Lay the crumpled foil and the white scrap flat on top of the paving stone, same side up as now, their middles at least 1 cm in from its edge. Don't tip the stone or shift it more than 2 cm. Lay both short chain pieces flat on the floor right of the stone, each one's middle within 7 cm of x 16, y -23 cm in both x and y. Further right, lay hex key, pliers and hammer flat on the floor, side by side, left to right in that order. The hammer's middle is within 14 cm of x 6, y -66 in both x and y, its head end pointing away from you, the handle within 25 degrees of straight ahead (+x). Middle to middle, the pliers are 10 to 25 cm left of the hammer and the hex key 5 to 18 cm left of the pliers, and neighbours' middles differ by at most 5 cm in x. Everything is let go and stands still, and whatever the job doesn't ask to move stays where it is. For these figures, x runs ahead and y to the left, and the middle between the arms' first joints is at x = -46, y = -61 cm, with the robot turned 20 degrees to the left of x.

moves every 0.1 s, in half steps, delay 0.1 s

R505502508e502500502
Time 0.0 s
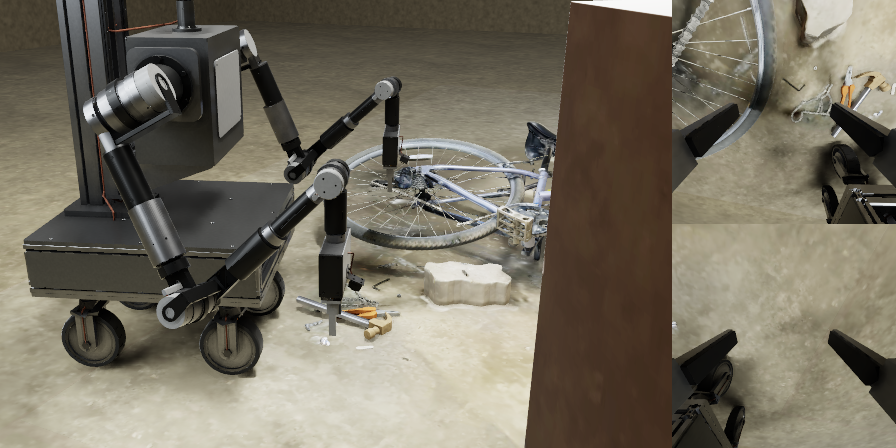C520 R500667573500600499489499401082e437652571 L542662783501600503487503401082e477646797

R515514531502498500500e505502512
R535524561506496499500e512502521
R548532591510496499500e519500528
R555540619512496499500e524500536
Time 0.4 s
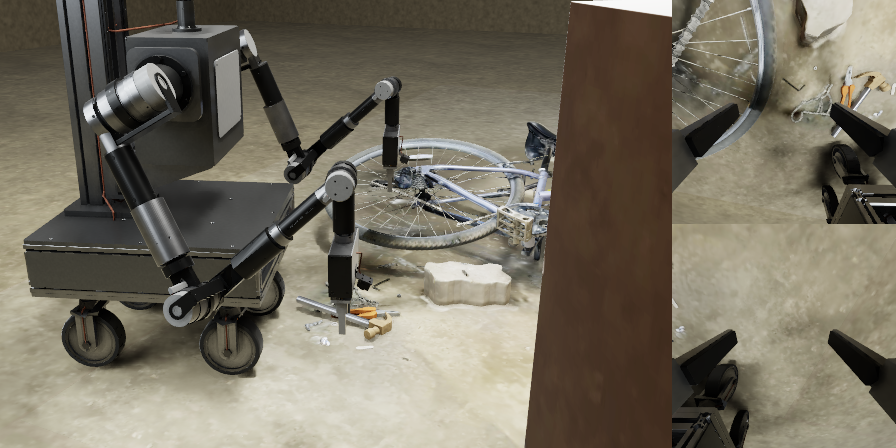C520 R506670581502600502489502401082e439652573 L542662783501600503487503401082e477646797

R558544647512496499500e529498543
R555548675514496498500e533494549
R545552694516498500500e536492552
R532556706515500504500e540488556
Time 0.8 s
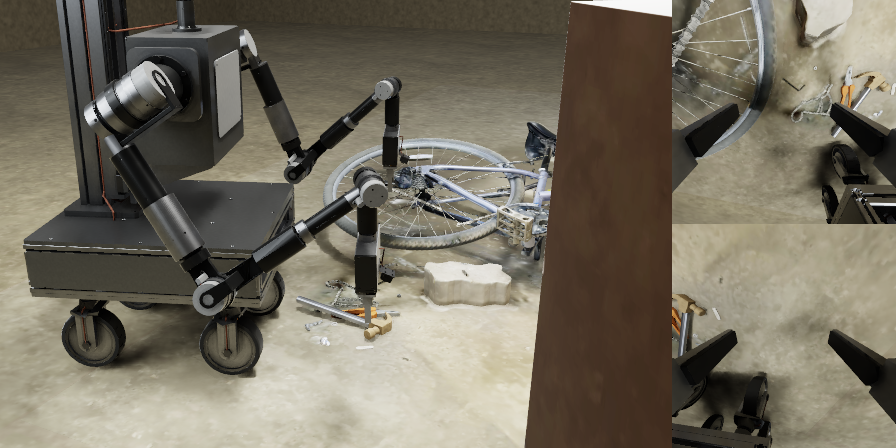C520 R520679614504599512490512401082e446651581 L542662783501600503487503401082e477646797

R515560712515502506500e542484558
R498560709513506509500e540482556
R483564697509510509500e540480556
R475566680507514509500e538476554
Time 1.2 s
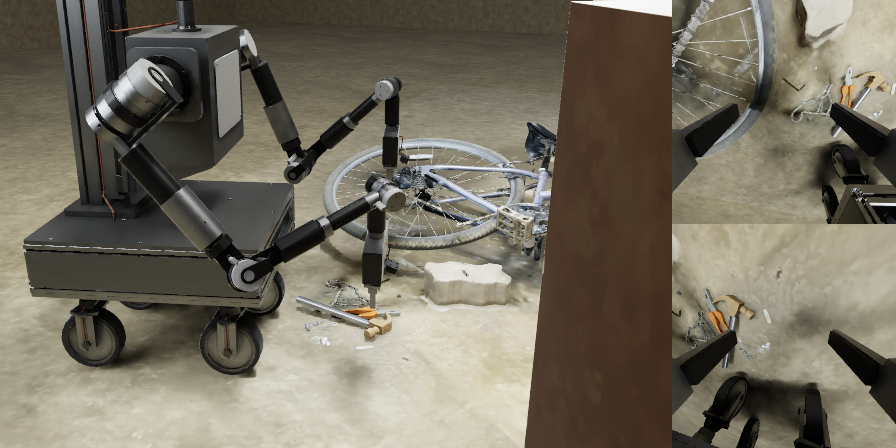C520 R524692658501597523483523404082e455648593 L542662783501600503487503401082e477646797

R471570656503516510500e536476554
R469568626499518508500e534474551
R473568605499520508500e531474547
R481562583498522504500e527474541
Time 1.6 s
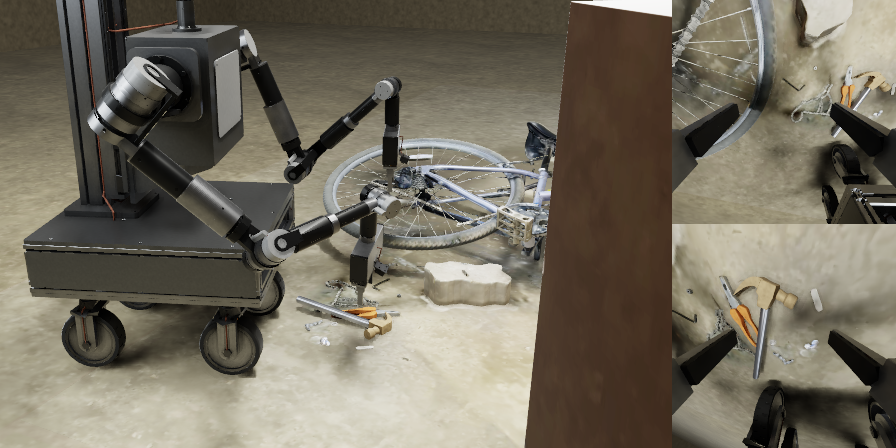C520 R519706690499596526467524409082e463642603 L542662783501600503487503401082e477646797

R488558560494522503500e524476538
R495550543496518502500e520478534
R499538532498516500500e515482527
R502530518496512498500e510488519
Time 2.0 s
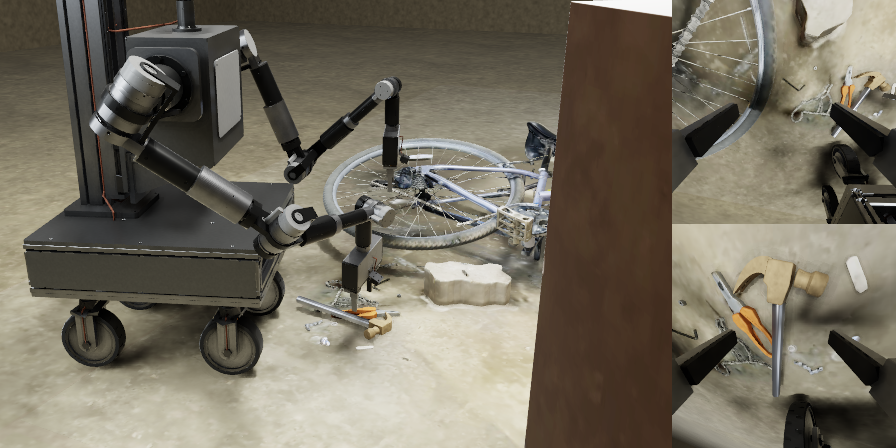C520 R518717702501597525451522415082e468638610 L542662783501600503487503401082e477646797

R499518510498506500500e505492513
R496508504e501498506
R494502503
R492502503
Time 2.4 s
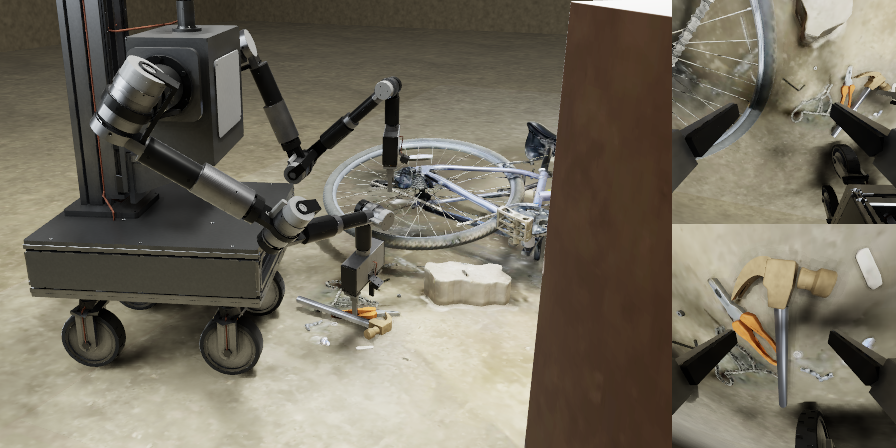C520 R519720703503597524447521418082e469636612 L542662783501600503487503401082e477646797

R494502503
R494502503
R494502503
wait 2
R499520508500500500460
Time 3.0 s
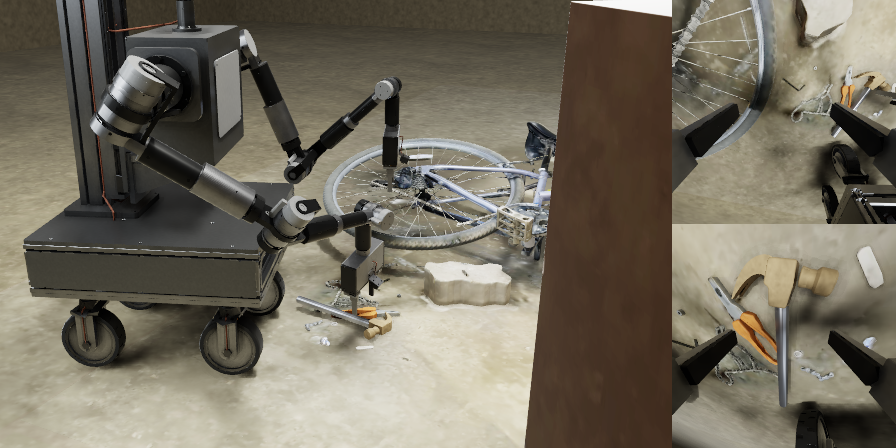C520 R519720704503597524447521418082e469636612 L542662783501600503487503401082e477646797

R498542516500500500460
R494558521498498500477
R494564521498498500489e459510563
R494548517e460512555
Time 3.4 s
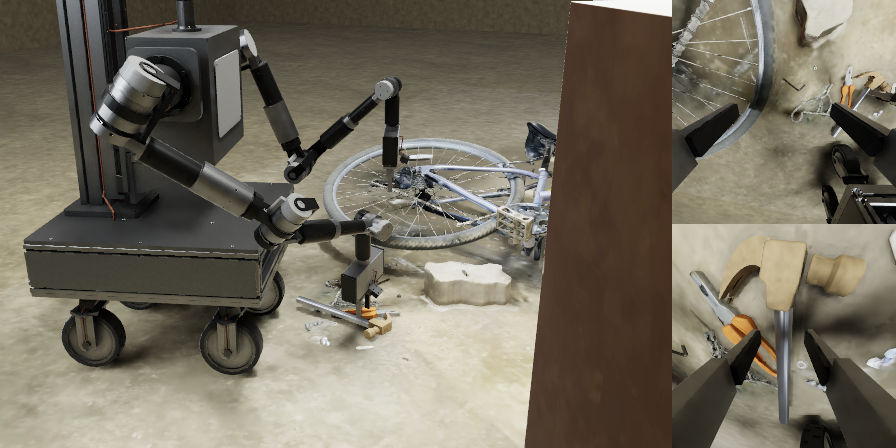C520 R520730706503597523448521417037e466636619 L542662783501600503487503401082e477646797

R488534515
R497522506
R498516504
R498512504e482504520
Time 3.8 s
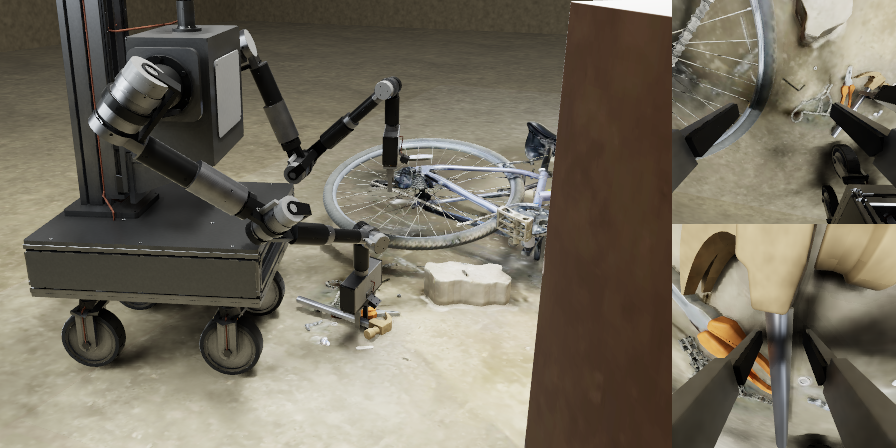C520 R518737708502597523448520417036e461637627 L542662783501600503487503401082e477646797

R498510502e480506518
R497502506502502502464
R498502502502502500464
R500500500500500500480
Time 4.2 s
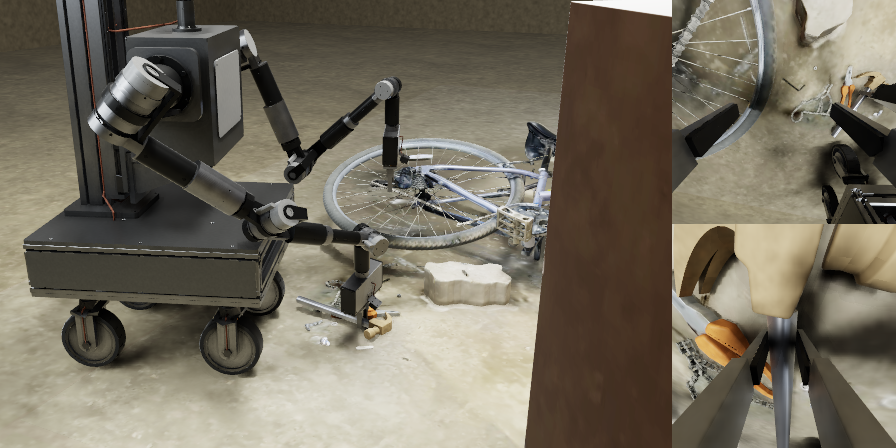C520 R519738709503597523448521417021e459637630 L542662783501600503487503401082e477646797

R498500500500500500479
R500500500500500500479
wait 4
Re504500498 Le500500500
Re507498493 Le500500500
R500478500
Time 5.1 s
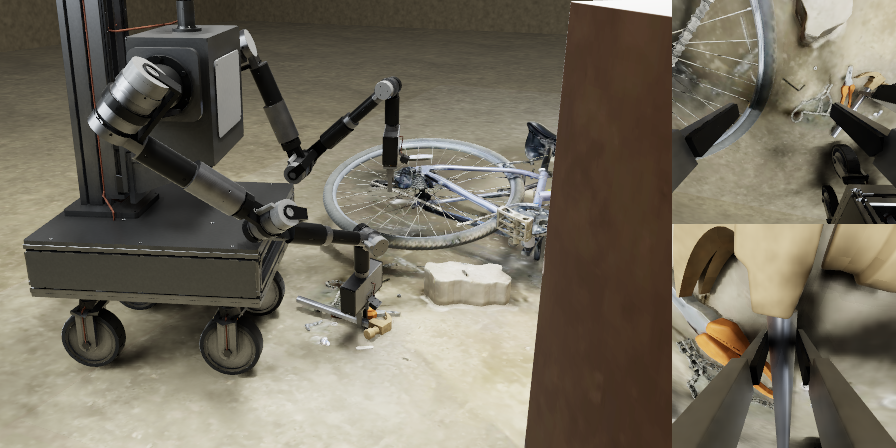C520 R519738709503597523448521417021e460637629 L542662783501600503487503401082e477646797

R500478500e510502481 Le500500500
R500470502
R500478498e512500481 Le500500500
R503468492
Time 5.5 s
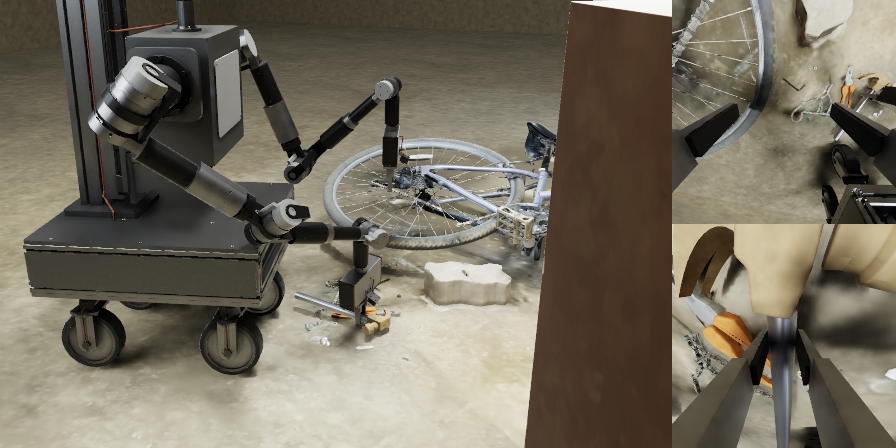C520 R518734708502597522448520417021e461638625 L542662783501600503487503401082e477646797

R502454482
R509466449500496498490
R513488418500492498490
R515504398498492498490e480532426
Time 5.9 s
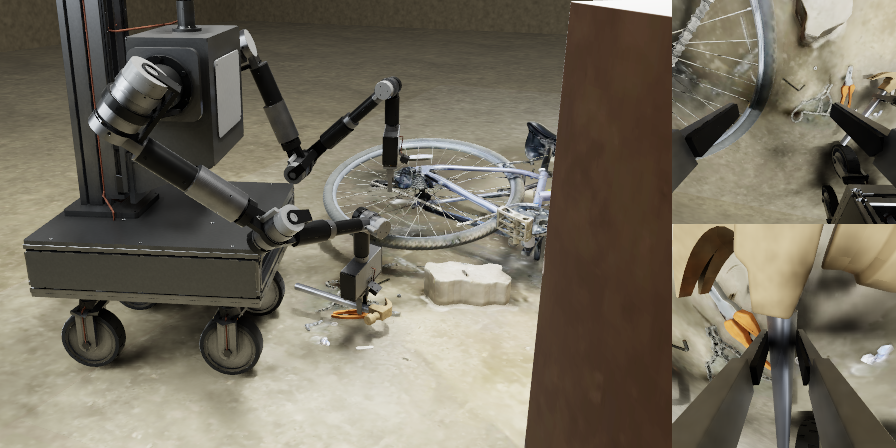C520 R519726702503597523450521416021e463640616 L542662783501600503487503401082e477646797

R513506400500492498490e472532431
R510506402500494500490
R511508398498492498490
R513504400500492498490
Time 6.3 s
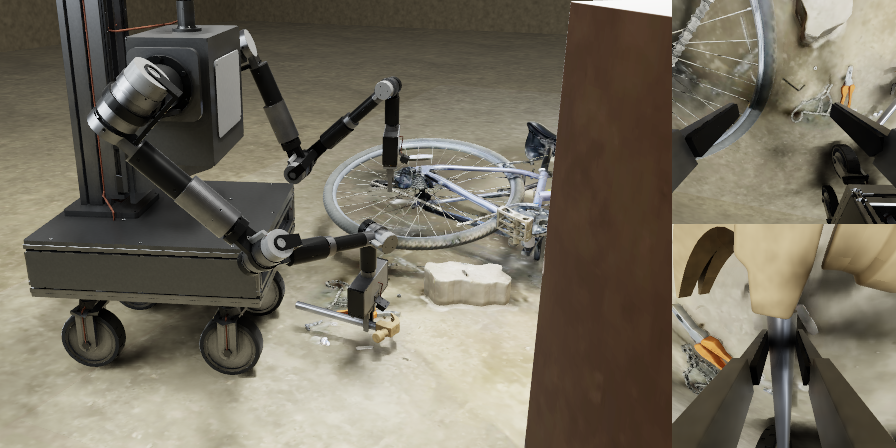C520 R523727681503598522456521413021e459645600 L542662783501600503487503401082e477646797

R511506400500492498490
R511506400498492498490e481508434
R511506398498492498490e481506438
R510508408500494498490
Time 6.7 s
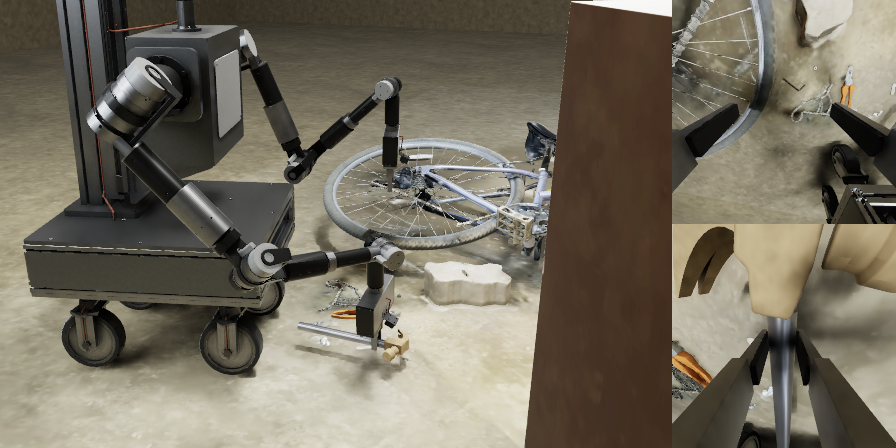C520 R526728658504598521462520410021e457647585 L542662783501600503487503401082e477646797

R508514411500494498490
R504526443
R499538470498498502490
R495534492
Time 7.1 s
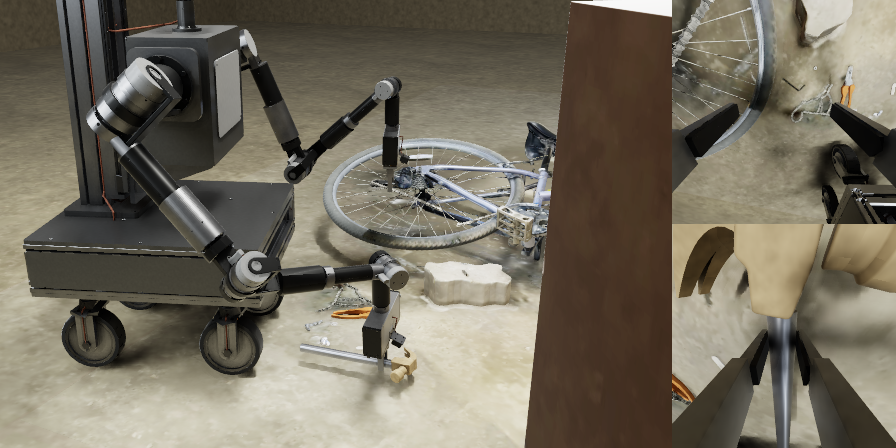C520 R529732642505598520465520408021e454647575 L542662783501600503487503401082e477646797

R494526503
R495518507
R495514507
R495508507502500502515
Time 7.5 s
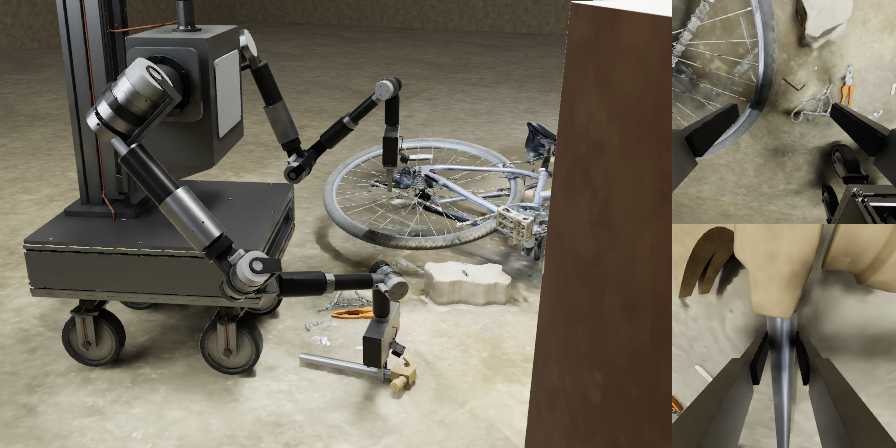C520 R529737641504598519466520408021e454647576 L542662783501600503487503401082e477646797

R494502505502500502515
R494500505502498500507
R494502505
R494502505
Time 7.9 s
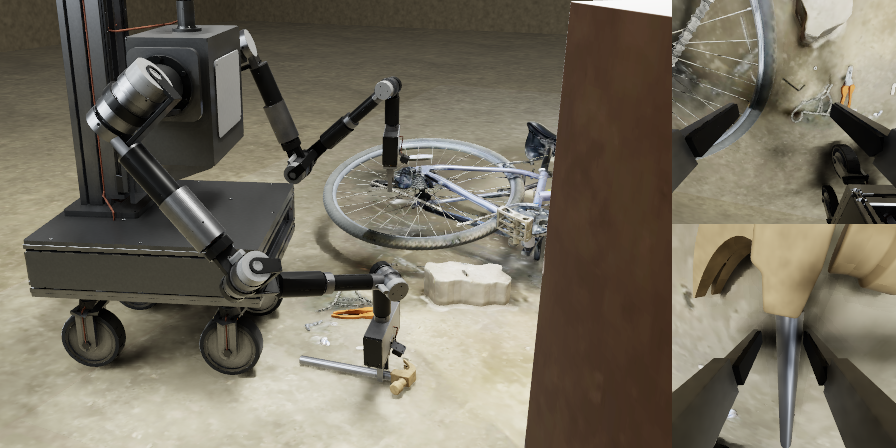C520 R529737642505598521466521408036e454647577 L542662783501600503487503401082e477646797

R494500505
R496500502
hold
hold
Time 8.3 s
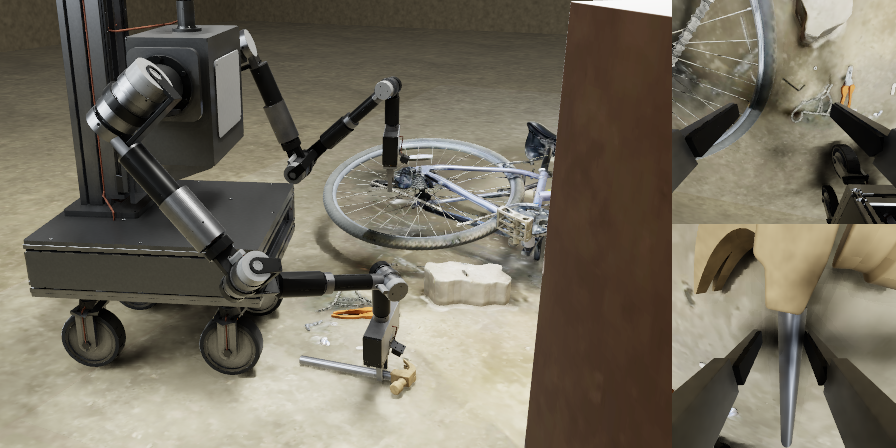C520 R529737643504598521466521408036e454647577 L542662783501600503487503401082e477646797

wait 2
R500476496
R499452492
R491452525494486503500
R482456560488474505500
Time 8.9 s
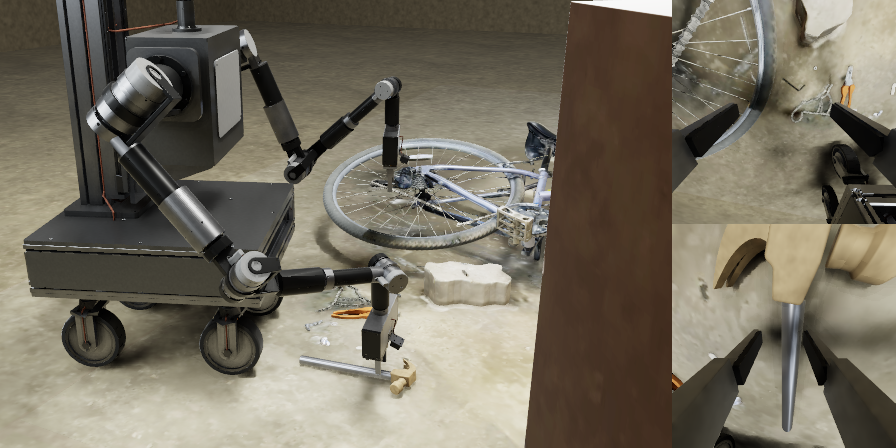C520 R528732642503598520468520407036e455646577 L542662783501600503487503401082e477646797

R476470597487462505494
R474484613483454506494
R472490612483456506495e534478629
R474488611485458506500e521476637
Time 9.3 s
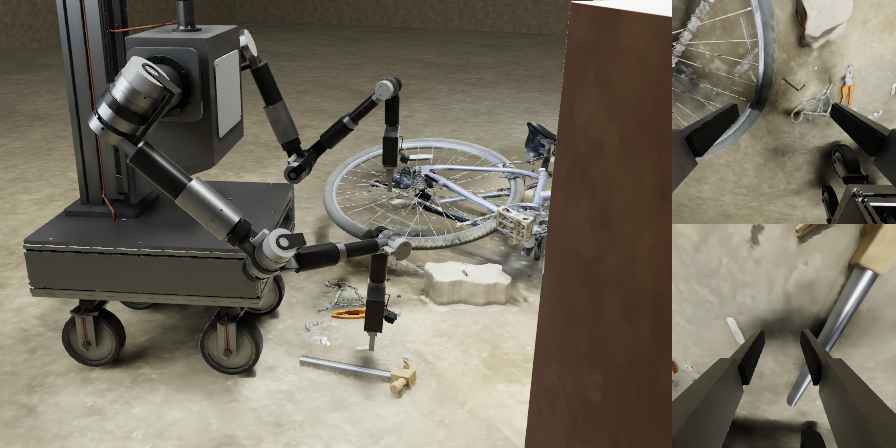C520 R522726661494600508495508400030e464642592 L542662783501600503487503401082e477646797

R477492589490470505500
R487492562494480503500
R493496527496490502500
R497496510
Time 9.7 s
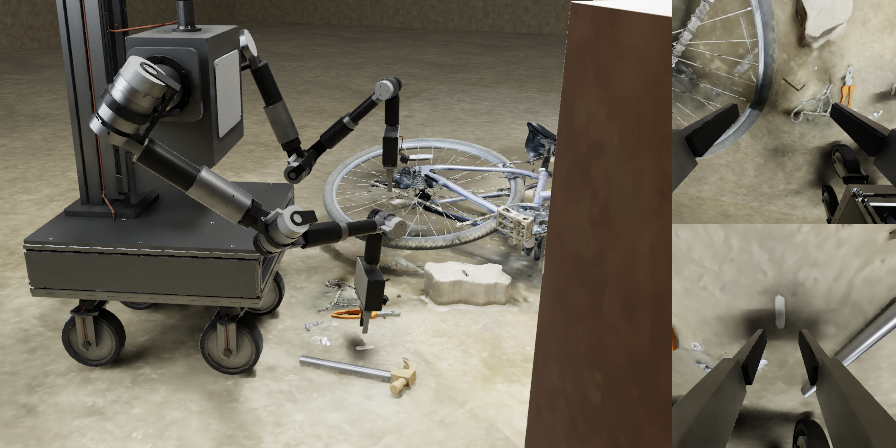C520 R518725677490600500515501401028e467638612 L542662783501600503487503401082e477646797

Re495504507
Re493504507
hold
hold
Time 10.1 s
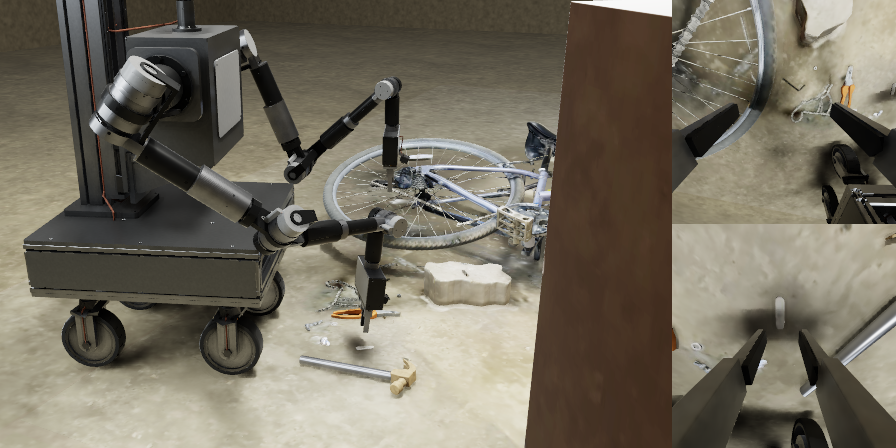C520 R519725677490600499516500401028e467637613 L542662783501600503487503401082e477646797

hold
hold
R506516503
R511532507
R511542509
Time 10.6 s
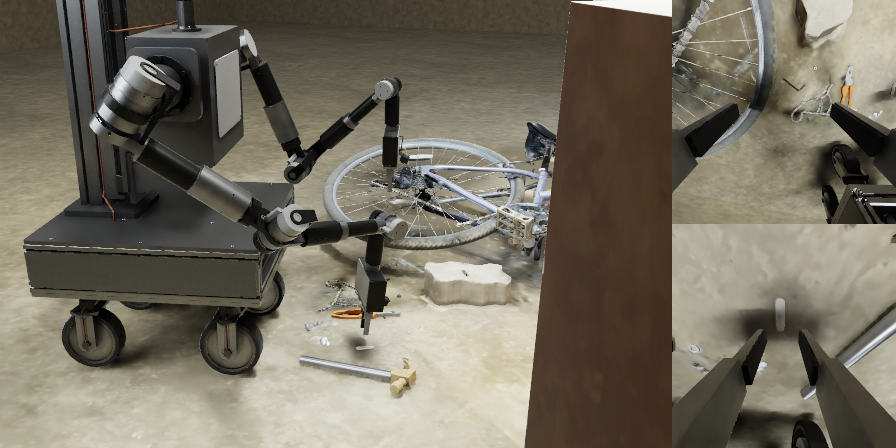C520 R519727677490599499515500401028e467637615 L542662783501600503487503401082e477646797

R509546509500502500500
R503538506
R496528502
R496520498e488502519
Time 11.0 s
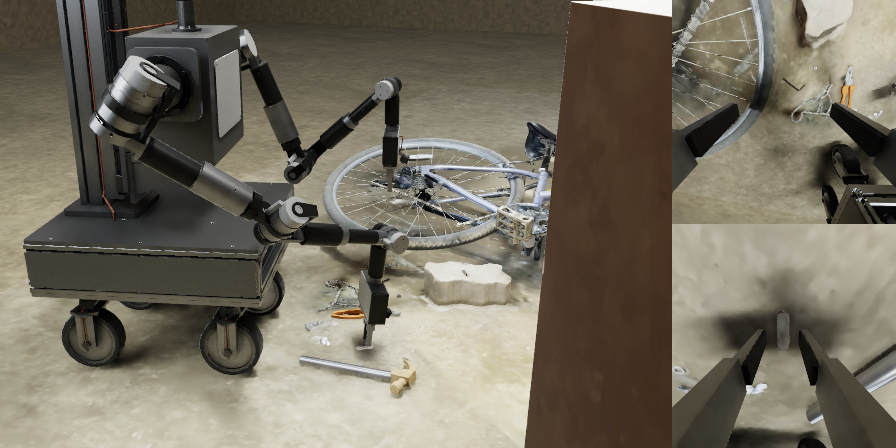C520 R521736678490600499514500401028e466635621 L542662783501600503487503401082e477646797

R498514500e488502517
R494512505
R496508502
R498506500
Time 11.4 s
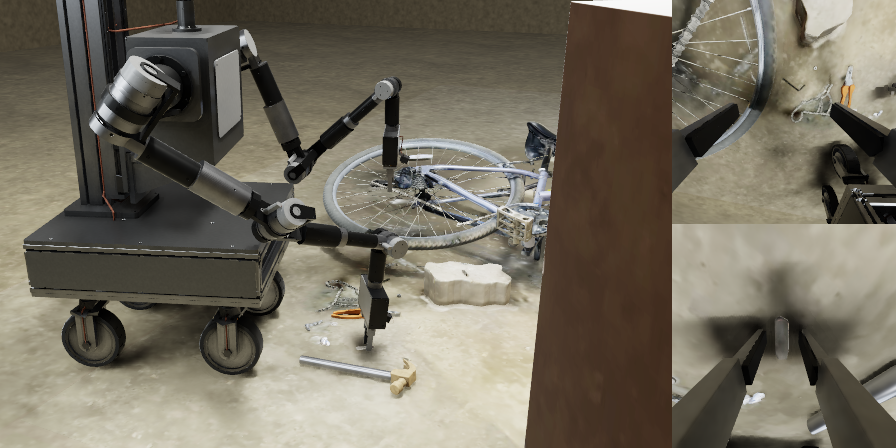C520 R521739678490600499515500401028e465635624 L542662783501600503487503401082e477646797

R500504500
R500506500500500500481
R498506500500500500481
R498502498500500500494
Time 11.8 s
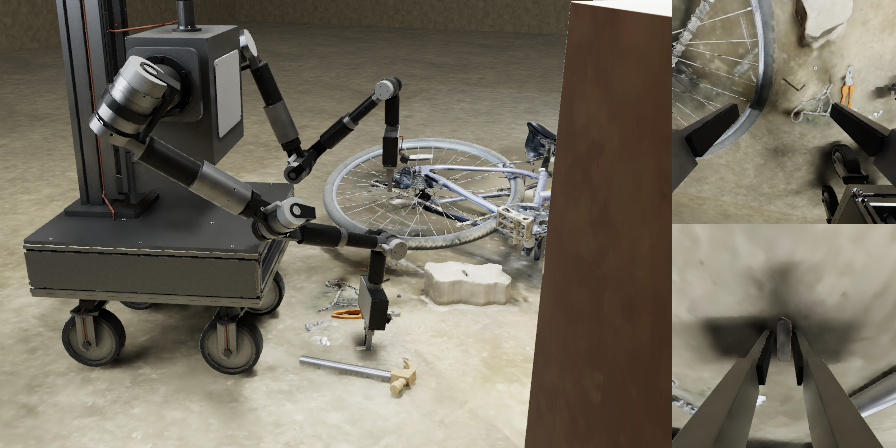C520 R521740679490600499514501401014e465635625 L542662783501600503487503401082e477646797

hold
R498492500
R500482500
R500480500
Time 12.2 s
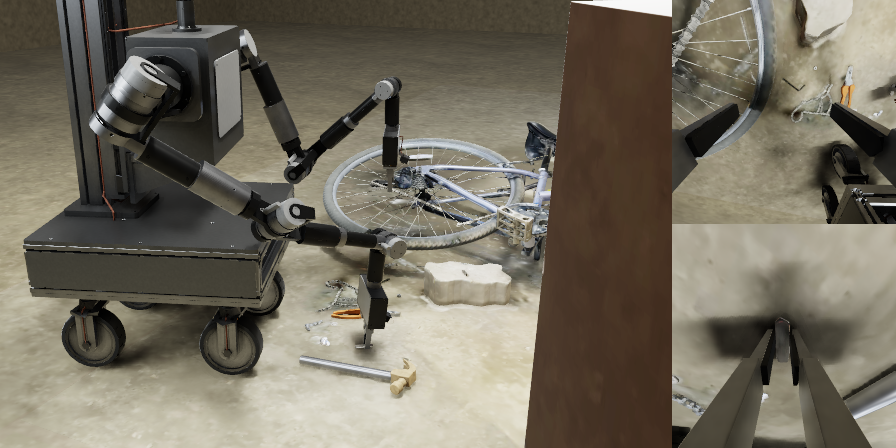C520 R520738680491600499515501401012e465635624 L542662783501600503487503401082e477646797

R500480500
R500490500
R500498498
R500500498
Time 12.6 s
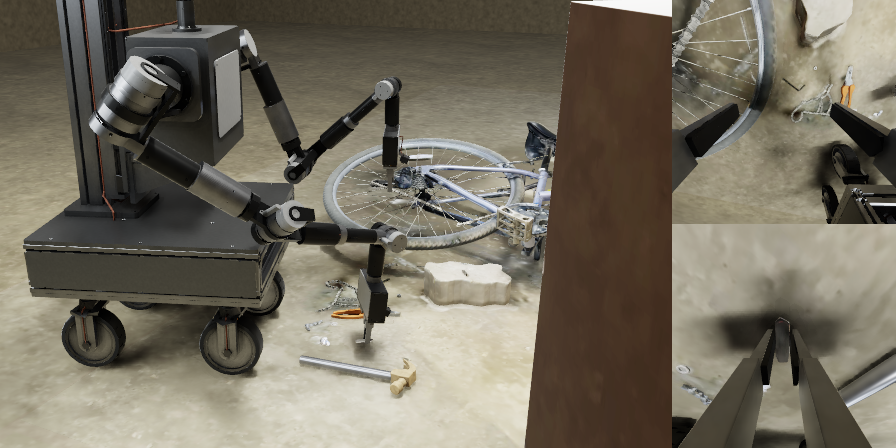C520 R520735680491600499515501401012e465636622 L542662783501600503487503401082e477646797

hold
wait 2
R504478504
R509456509
R507472509500526500500
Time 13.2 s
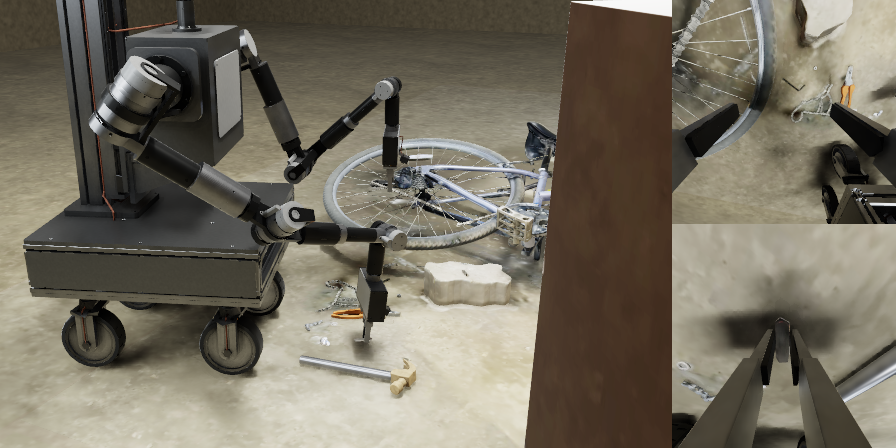C520 R520733680490600499515500401012e465636622 L542662783501600503487503401082e477646797

R507490505500552500500
R504498502500558500500
R504500504500558500500
R502500504500556500500
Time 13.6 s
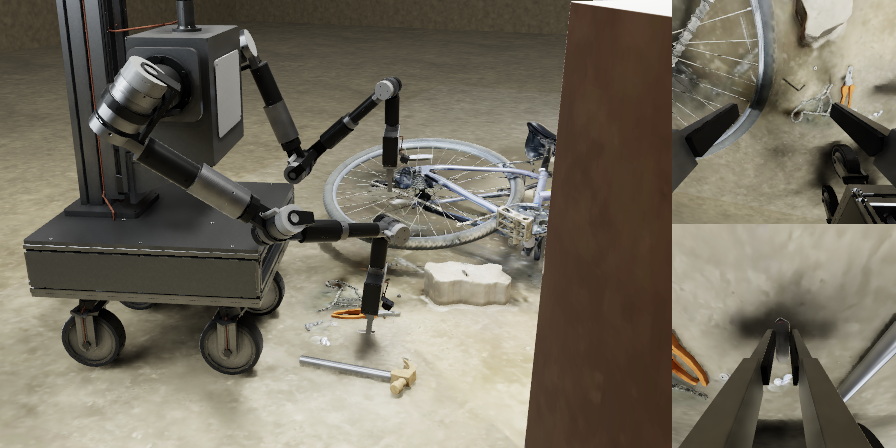C520 R522730681491600502478500402012e465636621 L542662783501600503487503401082e477646797

R503500506500558500500
R503502506500556500500
R505500506500556500500e497506488
R504502504502558500500e497508486
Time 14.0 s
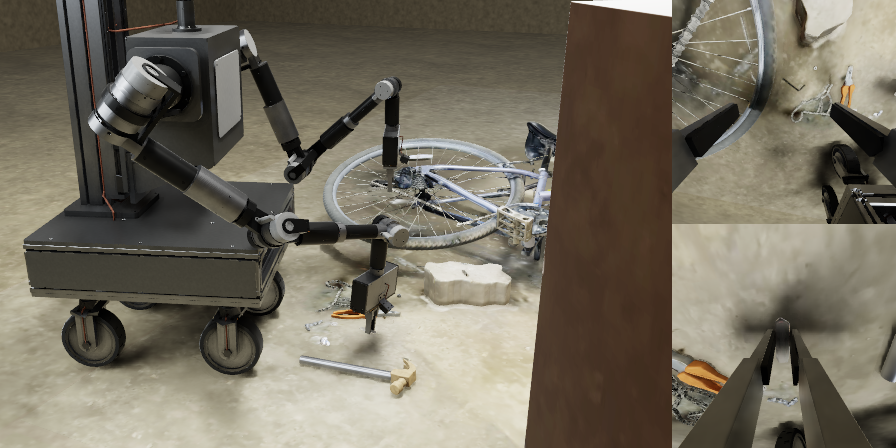C520 R523730683492600506438500421012e463638620 L542662783501600503487503401082e477646797

R508502501500556500500
R502502502500532500500e499502494 Le500500500
R500502504500532500500
R502502500500526500500e501502492 Le500500500
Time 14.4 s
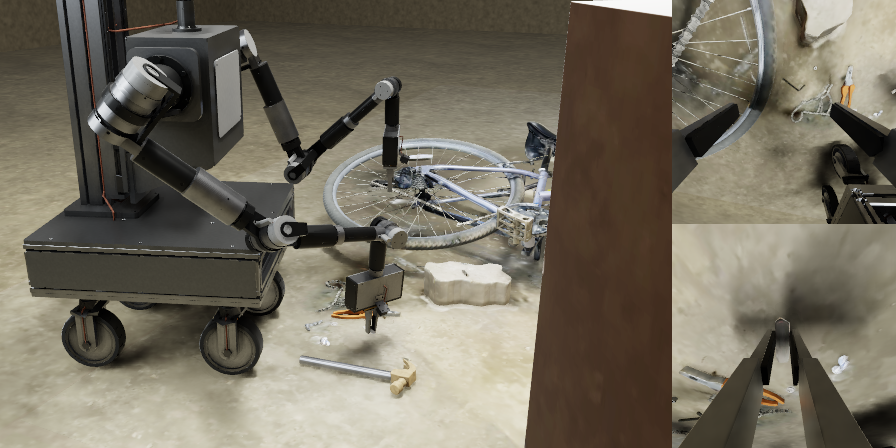C520 R524730683495599509415501448012e462640618 L542662783501600503487503401082e477646797

R504502502500532500500
R508512503500540500500
R505510506500520500500e502498500 Le500500500
R502514504500518500500
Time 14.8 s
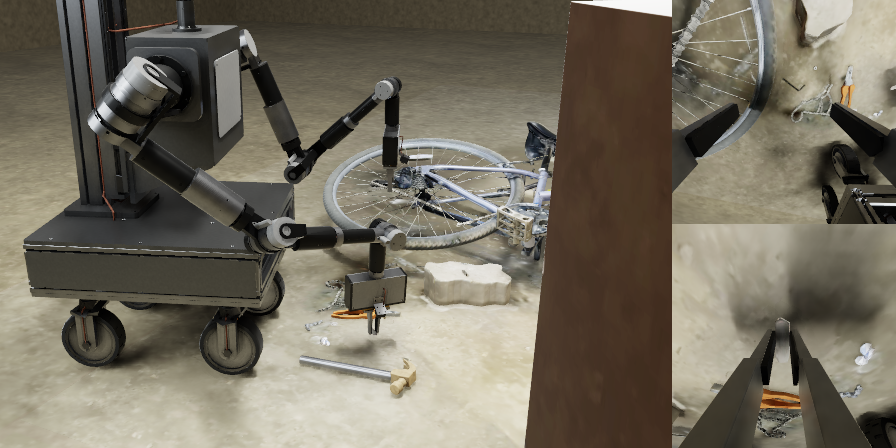C520 R525732683498599510405501469011e461640618 L542662783501600503487503401082e477646797

R506528501500514500500
R500522502e507494507 Le500500500
R500522502
R504522500
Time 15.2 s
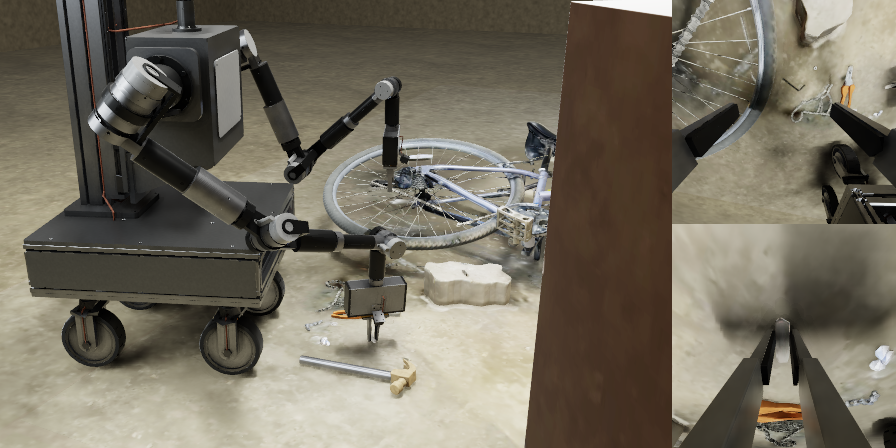C520 R526736684498599510403500477011e462639619 L542662783501600503487503401082e477646797

R500518500
R500508502500500500515
R500502500500500500515
hold
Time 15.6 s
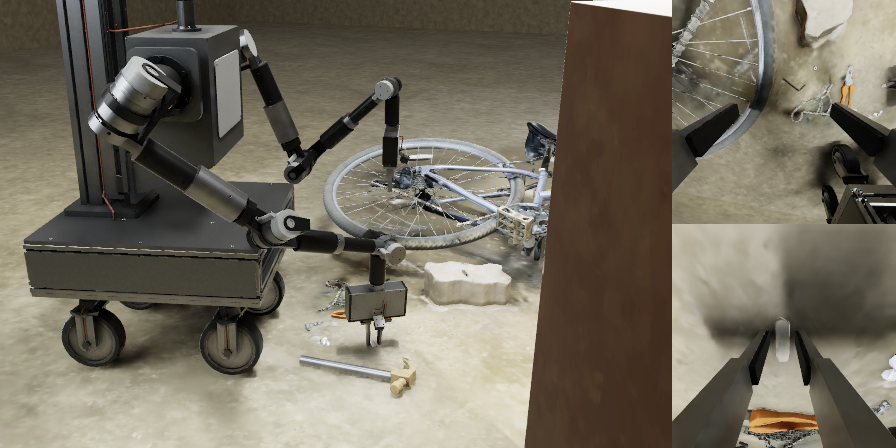C520 R526740684498599510403500477024e462638620 L542662783501600503487503401082e477646797

hold
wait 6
R500476498 L498522496500522500495
R500454496 L493542495500544500495
R500440484 L488554497500554502491
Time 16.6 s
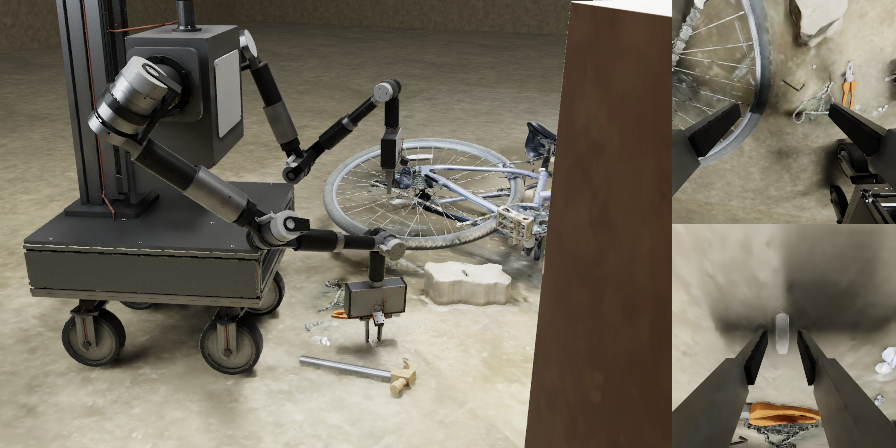C520 R526735685498599510403501476026e462639618 L542665782502600502476503403078e476646799

R497432468 L490558497500558502492
R485446433 L490560497502558502491
R475462402 L488560497502558502493
R474470394 L488558497500558502491
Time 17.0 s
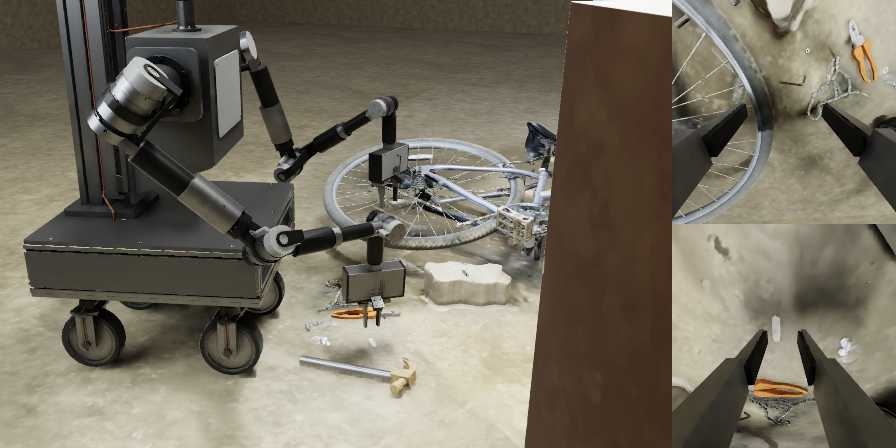C520 R523723675498599511403501475026e460643605 L540676780502600501436503423066e470648810

R470472389 L488560497500560502492
R468470389e470514391 L490560497502558502491e482498538
R472468392e471506395 L490558497502556502493e483496532
R474472394 L489556495500558502491
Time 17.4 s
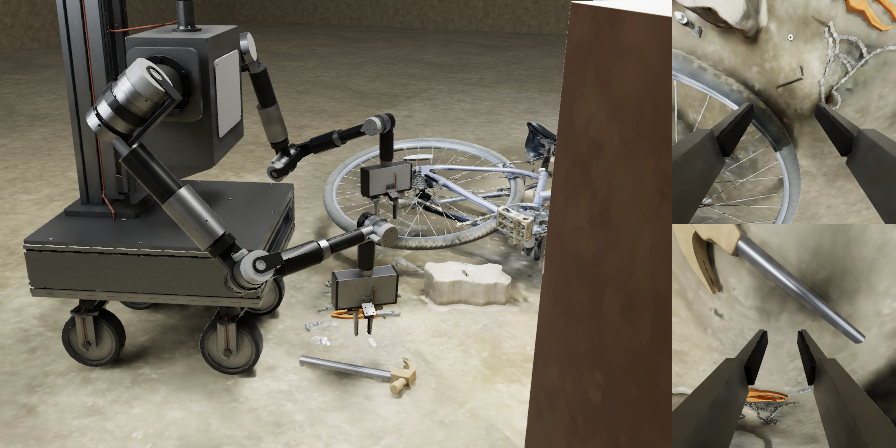C520 R517716652498599511403501476026e453648583 L539689779502600501409502459054e466647819

R473474398 L490558497500560502492
R480480424 L490558497500558500491
R486488449 L488558497502558500493
R493494473 L488560497502560502491
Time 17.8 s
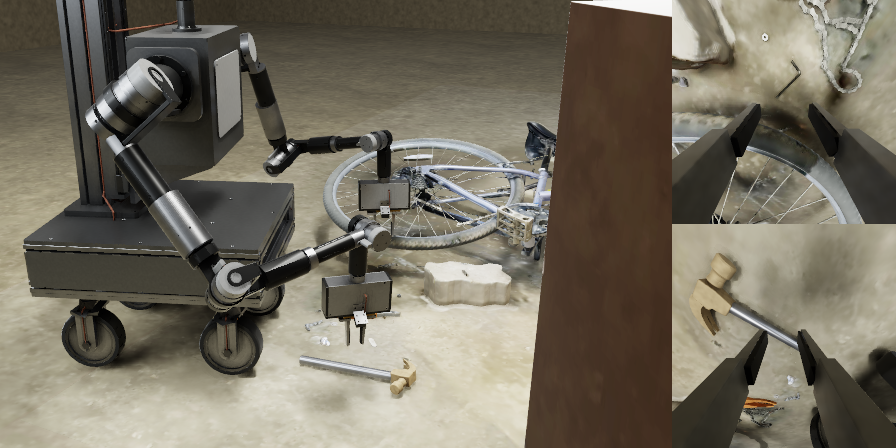C520 R512711633498599510403500476026e447648567 L537701777503600500400503504041e464644827

R499500492 L490556497500558502492
L490556497500556502491
L490558497502558502492
L492550497502552502492
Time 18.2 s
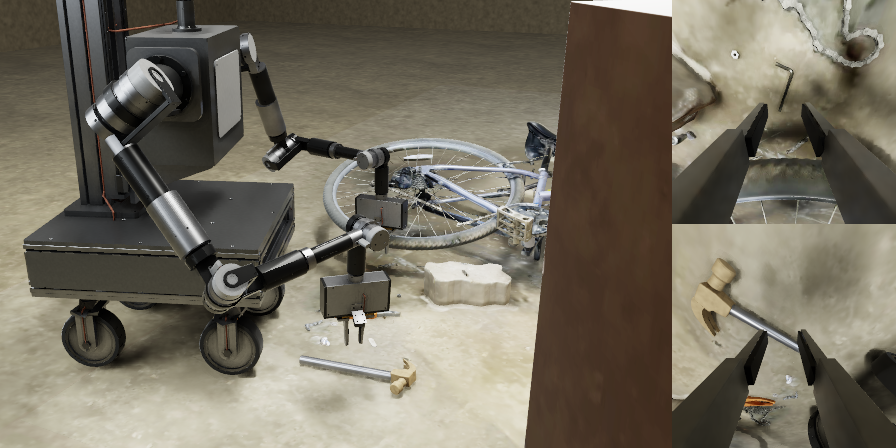C520 R511710632498599510403501476026e446648566 L535714776501600499412501548029e465642832

L492546497500546500494
L496526498500524500500
L498506502
hold
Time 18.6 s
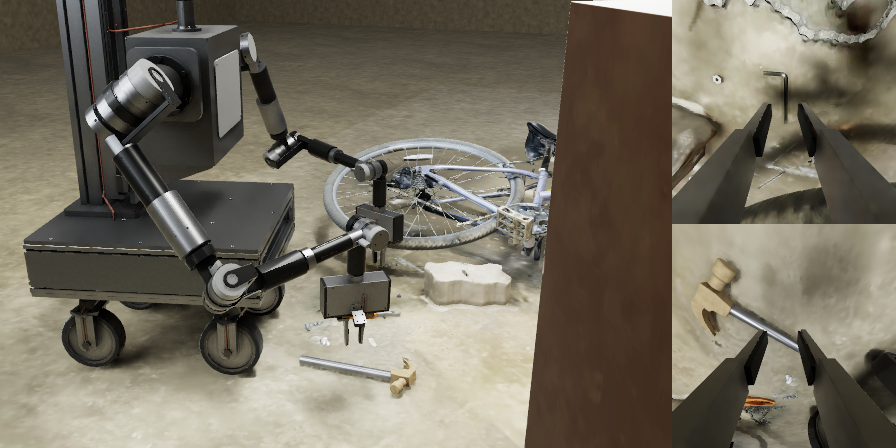C520 R511710632498599510403501476026e446648566 L534721775501600500428501569023e466640834

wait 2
L498522500
L498546502
L496560502500502500500
L496568502
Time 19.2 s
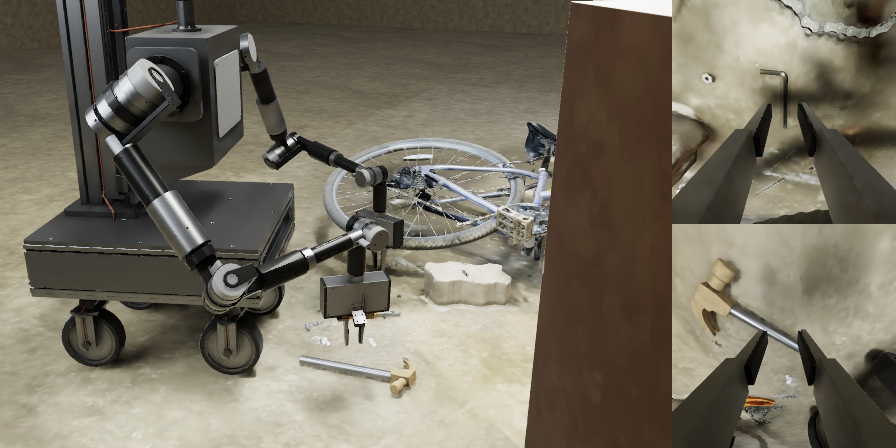C520 R511710632498599510403501476026e446648566 L534727776501600499427501569022e466641833

L496552500
L496532500
L498520500
L498516500
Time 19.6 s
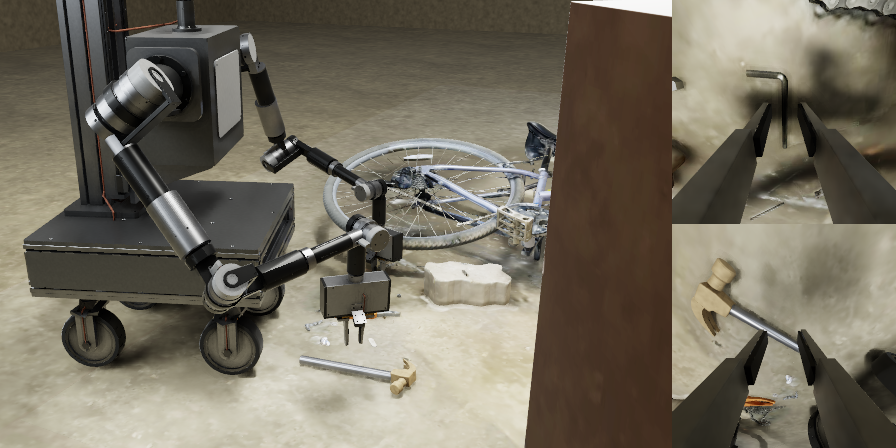C520 R511710632498599510403501476026e446648566 L534737776501600499428501569022e465643830

L500512498
L500508500
L500506500
L500506500
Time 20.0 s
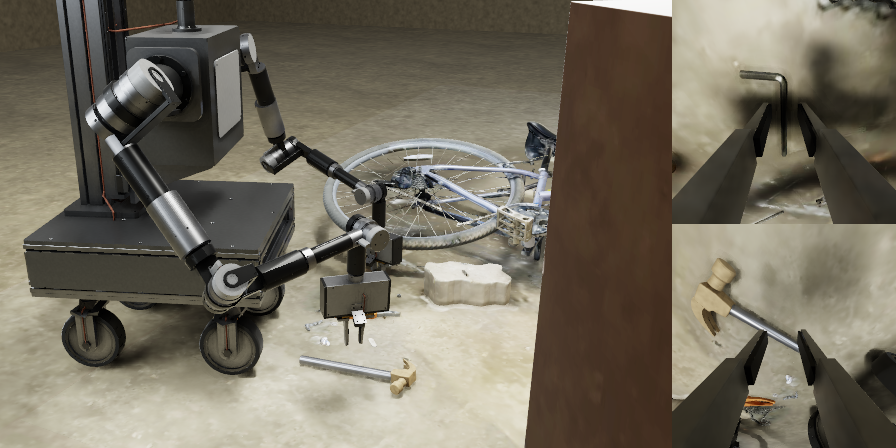C520 R511710632498599510403501476026e446648566 L533739776501600500428501569022e464643829

L500502500500502500477
L500500500500502500477
L500500500500500500495
hold
